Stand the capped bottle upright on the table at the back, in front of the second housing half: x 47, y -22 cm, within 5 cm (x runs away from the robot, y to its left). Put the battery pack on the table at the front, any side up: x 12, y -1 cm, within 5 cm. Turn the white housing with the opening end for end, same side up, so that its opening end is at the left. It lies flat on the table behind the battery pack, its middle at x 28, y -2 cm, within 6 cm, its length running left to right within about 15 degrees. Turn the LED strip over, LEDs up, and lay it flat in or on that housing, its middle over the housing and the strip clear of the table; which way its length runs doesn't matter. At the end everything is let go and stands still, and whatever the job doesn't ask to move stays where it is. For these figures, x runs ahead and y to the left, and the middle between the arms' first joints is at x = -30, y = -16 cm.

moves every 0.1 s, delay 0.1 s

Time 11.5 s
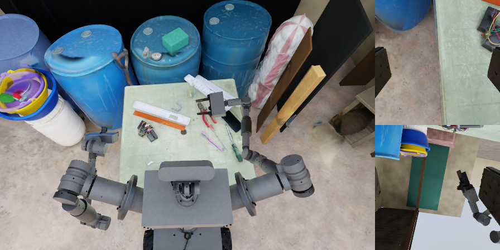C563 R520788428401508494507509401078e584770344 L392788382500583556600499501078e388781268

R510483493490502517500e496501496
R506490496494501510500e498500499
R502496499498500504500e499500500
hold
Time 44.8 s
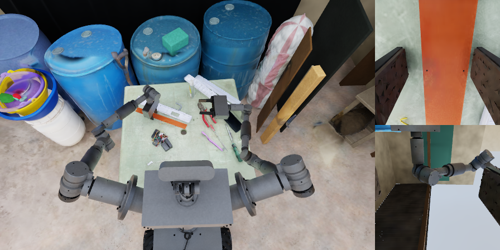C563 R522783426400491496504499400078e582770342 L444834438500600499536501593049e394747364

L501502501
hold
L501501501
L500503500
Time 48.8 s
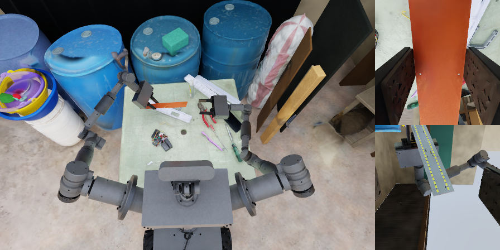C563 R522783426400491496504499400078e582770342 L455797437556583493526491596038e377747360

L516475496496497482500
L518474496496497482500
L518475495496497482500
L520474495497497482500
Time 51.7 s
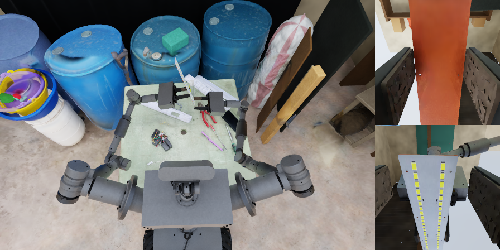C563 R513771425400492497504500400059e574769339 L507744425597475502498499600037e406773338

hold
hold
hold
R499500500500500500472
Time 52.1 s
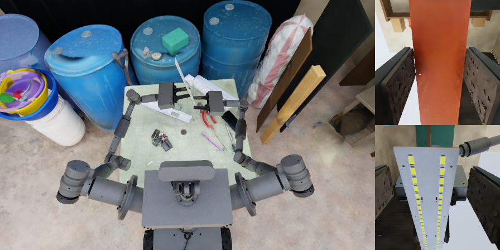C563 R513770425400492496504500400058e573769339 L507744425597475502498499600037e406773338

R500500500500500500472
R500500500500500500489
R500500500500500500493
R500500500500500500493
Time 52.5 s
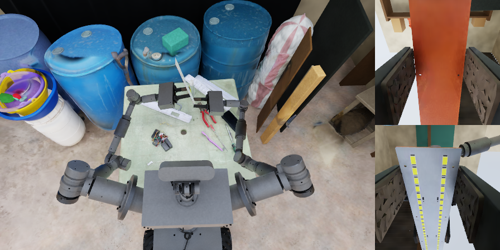C563 R513771425400492497504500400038e573769339 L507744425597475502498499600037e406773338

R500500500500500500493
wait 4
L500500500500500500514
L500500501500500500511
hold
hold
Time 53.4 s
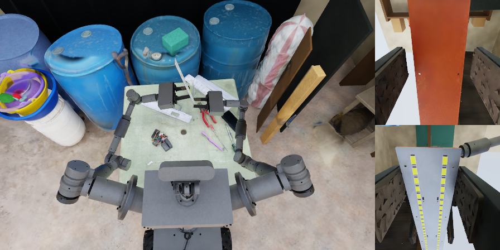C563 R513771425400492496504500400038e573769339 L507744425597475502498499600049e406773338

hold
hold
L490493500499500500511
L480486500499500500511
L469479500500500508510
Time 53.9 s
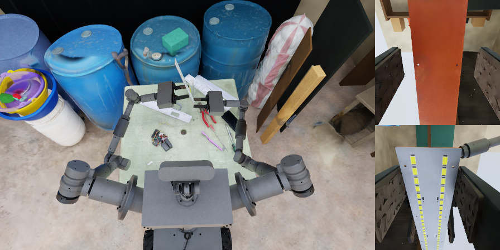C563 R513771425400492496504500400038e573769339 L503740425597474502498499600059e401772339

L461475500501500516507
R500500500500500500504 L457473501502499519508
R500500500500500500490 L458473501501499520506
L458473501501500520508
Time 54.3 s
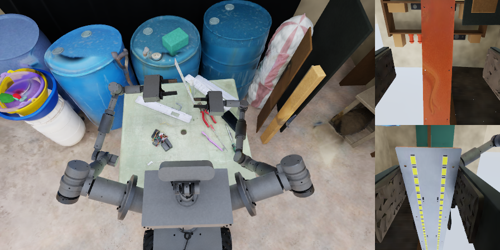C563 R513771425400492496504500400037e573769339 L485730425600500503497501600072e385767344

R500500500500500500504 L458472501501500519506
L476483501501500511500
L493494501502500503500
hold
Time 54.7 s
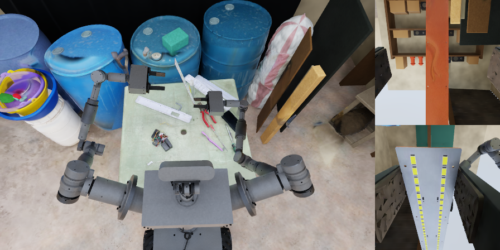C563 R513771425400492496504500400037e573769339 L475721425599516503497499600078e374757351

hold
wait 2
L504507502500500502500e502499501
L515525506500501506500e506497506
L528550511500503512500e513493511
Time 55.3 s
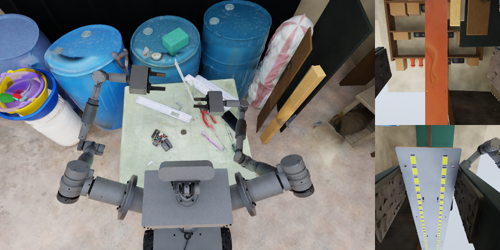C563 R513771425400492496504500400037e573769339 L477728426598521502498500600078e375756352

L536573513501504518500e519490516
L538592512502505524500e524487519
L532606511504507528500e529484521
L519614511507509532500e533481522
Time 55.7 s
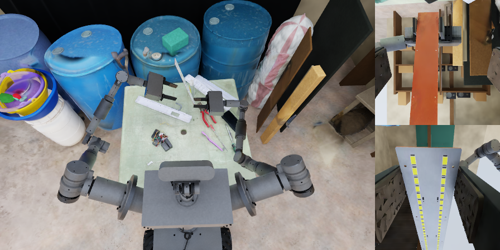C563 R513771425400492496504500400037e573769339 L491766432585552496506498600078e384752359

L501613512509510535500e535479521
L482604516510511537500e536478519
L464589522512512537500e536477517
L452567528512511535500e533478514
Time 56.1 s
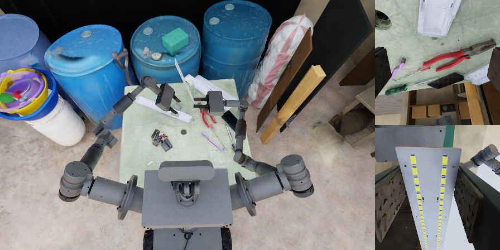C563 R513771425400492496504500400037e573769339 L484811439545589495524493597078e398743367

L446545531511510532500e530480510
L450526531510509527500e525484507
L460512526508506520500e517488505
L476503516505503511500e509493502
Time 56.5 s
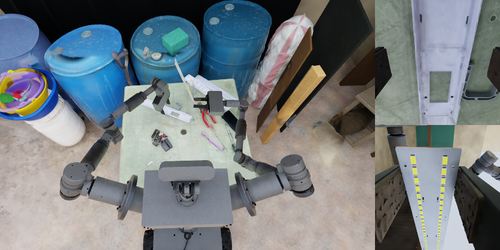C563 R513771425400492496504500400037e573769339 L462825450506600504539494592078e408737371

L491500507502501504500e502498501
hold
hold
hold
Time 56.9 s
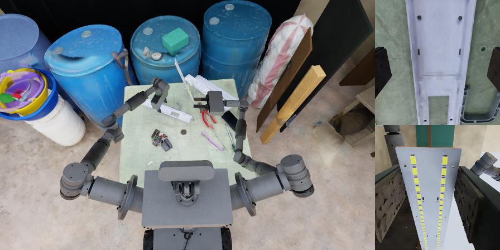C563 R513771425400492496504500400038e573769339 L460825452503600506540494591078e410736372

hold
L500506500
L500512500501501500500
L500514500
L499515500
L500511500
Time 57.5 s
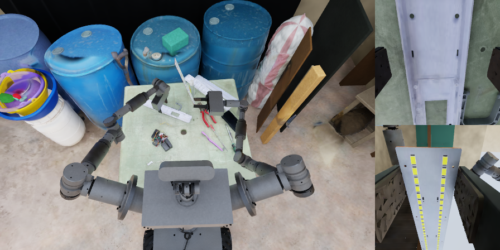C563 R513771425400492496504500400037e573769339 L460829453503600507541492591078e411737371

L501508500501500499500
L500509500e499504498
L499507500500500500471
L500502500500500500471
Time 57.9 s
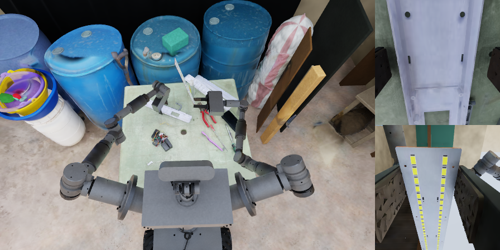C563 R513771425400492496504500400038e573769339 L460833453503600508541491591061e412738370

L501500500500500500488
L500500500500500500491
L500500500500500500491
L499501500500500500491
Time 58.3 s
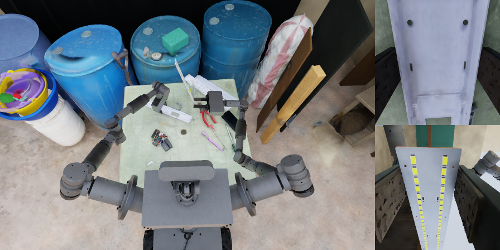C563 R513771425400492496504500400038e573769339 L460833452503600508541491591059e411738370

L500489500
L500478500
L499473483498500501490
L500472465496500502490
L499473459495500503490
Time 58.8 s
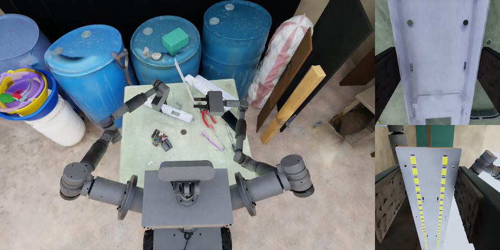C563 R513771425400492496504500400038e573769339 L462822445503600505542494591059e405737371

L498474459494500503490
L499485478497500501490
L499496495
hold
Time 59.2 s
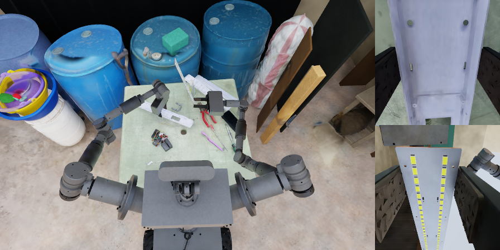C563 R513771425400492496504500400038e573769339 L461816435500600500541500591059e398738370

hold
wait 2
L500500500500512500490
L499500500500524500490
L499500501500537500490
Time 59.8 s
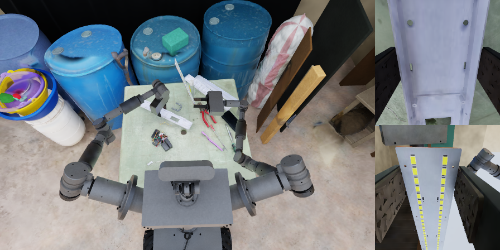C563 R513771425400492496504500400038e573769339 L461816435500600500557500582059e397738370

L500500500500547500490
L500500500500549500490
L500499501500550500490
L500499501500550500490
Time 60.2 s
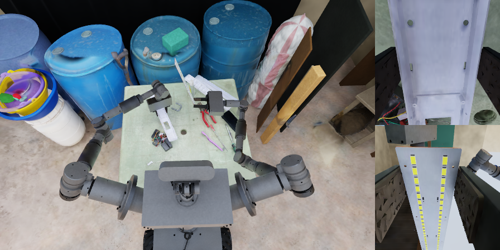C563 R513771425400492496504500400038e573769339 L461817434500600499598500521059e396736371

L500499501501549500490
L500500500501549500490
L500500500500550500490
L500500500500550500490
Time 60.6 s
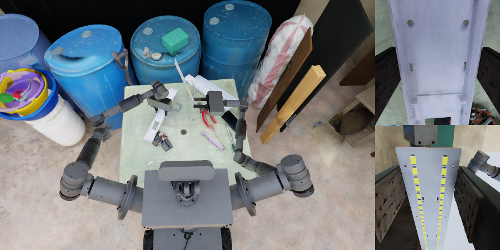C563 R513771425400492496504500400038e573769339 L461817434500600499585500447059e395733372

L500499500500549500490
L499500501500549500490
L500499501500549500490
L500499500500539500490
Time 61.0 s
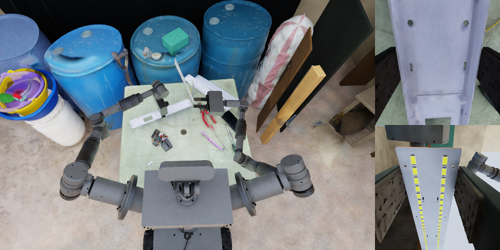C563 R513771425400492496504500400038e573769339 L460817434500600499524499403059e395731373

L500500500500530500490
L501506501501516500490
L503511500
L503514500
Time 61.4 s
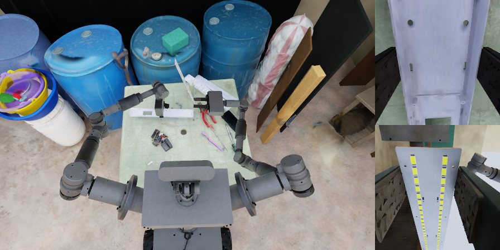C563 R513771425400492496504500400038e573769339 L461818435500600500498500400059e396731374

L504514500
L504514499
L503509499
L502509500
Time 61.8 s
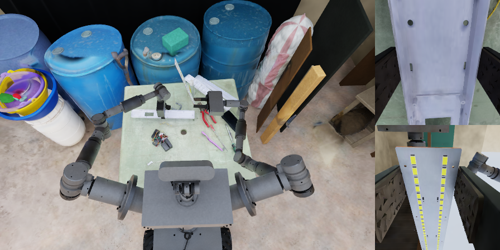C563 R513771425400492496504500400038e573769339 L463823435500600500498500400059e398733373

L503512500
L504514499
L503514499
L504514500
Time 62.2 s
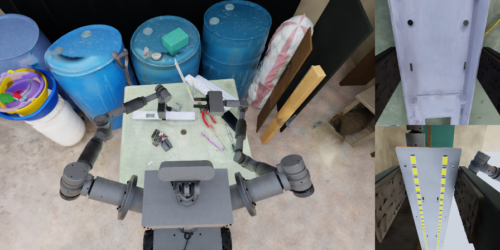C563 R513771425400492496504500400038e573769339 L464828435500600500498500400059e401734372

L503510500
L501508499
L500508499
L500506500499500500514
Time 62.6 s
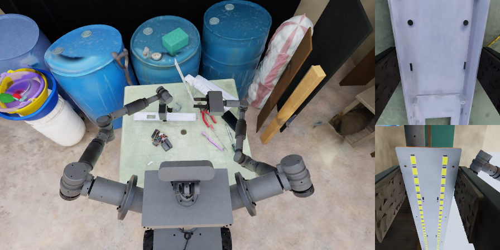C563 R513771425400492496504500400038e573769339 L465832435500600500498500400059e403736372

L500502500500500500512
hold
hold
hold
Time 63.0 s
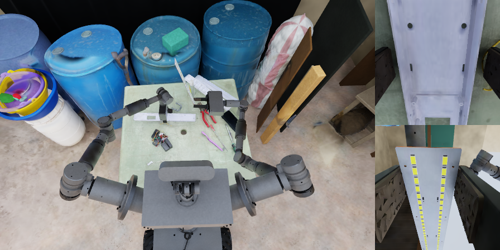C563 R513771425400492496504500400038e573769339 L465833435500600500498500400071e403736371

hold
L500489500
L500478500
L488465498502500500500
L475457496504500500500
